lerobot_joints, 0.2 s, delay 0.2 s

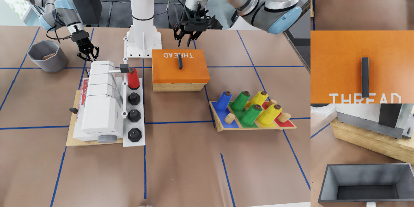R joints -8 -107 118 -38 46 59, 232 -299 73, 57 31 -76, 48 -88 0, 13. L joints -24 -114 -138 -62 -107 -73, 263 204 246, 0 0 -100, -1 -100 0, 45. Camera 801 6 705, -41 7 -91, 6 100 5
{"right_j1.pos": -8.4, "right_j2.pos": -106.8, "right_j3.pos": 118.5, "right_j4.pos": -38.3, "right_j5.pos": 46.3, "right_j6.pos": 58.8, "right_grip.pos": 15, "left_j1.pos": -23.9, "left_j2.pos": -113.9, "left_j3.pos": -138.1, "left_j4.pos": -61.7, "left_j5.pos": -106.6, "left_j6.pos": -73.1, "left_grip.pos": 51}

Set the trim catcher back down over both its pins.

{"right_j1.pos": -6.6, "right_j2.pos": -113.7, "right_j3.pos": 126.5, "right_j4.pos": -36.9, "right_j5.pos": 49.6, "right_j6.pos": 54.1, "right_grip.pos": 0, "left_j1.pos": -23.9, "left_j2.pos": -113.9, "left_j3.pos": -138.1, "left_j4.pos": -61.7, "left_j5.pos": -106.6, "left_j6.pos": -73.1, "left_grip.pos": 52}
